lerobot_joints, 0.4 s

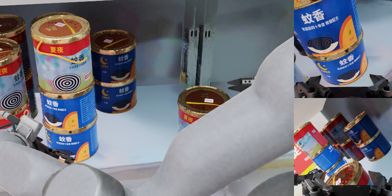R joints -105 65 46 113 60 -9 -33, 363 -246 169, 87 47 -12, 30 -71 -64, 86. L joints 14 -56 24 -50 -15 -11 53, 637 118 58, 31 -74 -59, -95 -18 -27, 96. Camera -104 727 819, 51 -67 -55, -80 -60 0
{"right_j1.pos": -105.4, "right_j2.pos": 64.7, "right_j3.pos": 46.0, "right_j4.pos": 112.9, "right_j5.pos": 59.8, "right_j6.pos": -9.0, "right_j7.pos": -33.3, "right_grip.pos": 89, "left_j1.pos": 13.7, "left_j2.pos": -56.2, "left_j3.pos": 24.3, "left_j4.pos": -49.9, "left_j5.pos": -15.2, "left_j6.pos": -11.5, "left_j7.pos": 52.9, "left_grip.pos": 100}

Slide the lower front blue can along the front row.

{"right_j1.pos": -105.4, "right_j2.pos": 64.7, "right_j3.pos": 46.0, "right_j4.pos": 112.9, "right_j5.pos": 59.8, "right_j6.pos": -9.0, "right_j7.pos": -33.3, "right_grip.pos": 88, "left_j1.pos": 11.3, "left_j2.pos": -58.3, "left_j3.pos": 25.8, "left_j4.pos": -45.6, "left_j5.pos": -12.9, "left_j6.pos": -13.2, "left_j7.pos": 53.1, "left_grip.pos": 100}
